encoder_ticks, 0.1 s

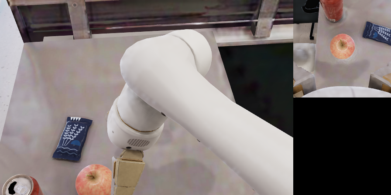R joints 2 9 34 73 12 85 -52, 467 17 124, 1 42 -91, 100 -1 0, 169. Camera 165 -8 675, 63 -9 -77, -15 -99 0
2069,2153,2437,2884,2187,3014,1454,169

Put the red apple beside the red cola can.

done
